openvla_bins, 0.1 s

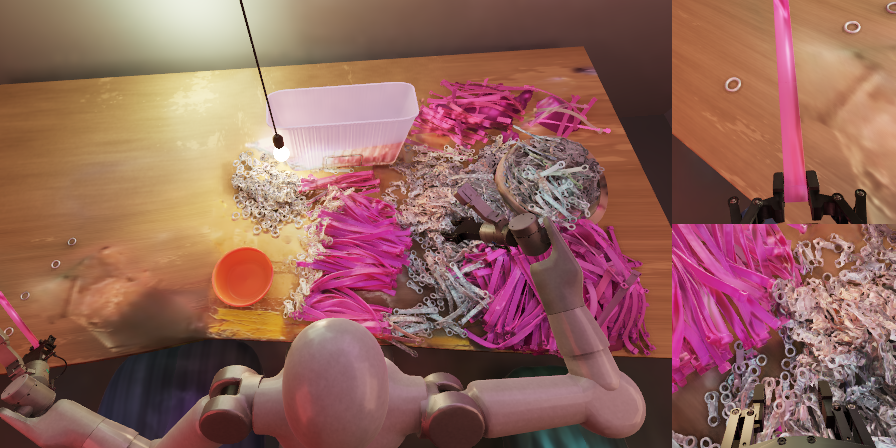R 334 14 1041, -39 -5 92, 71 -65 27, 42. L -839 346 1010, -59 -17 79, 68 -63 38, 18. Camera 1198, -1 -39 -92

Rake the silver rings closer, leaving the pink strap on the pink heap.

128 128 128 128 128 128 154 123 129 127 128 126 124 0
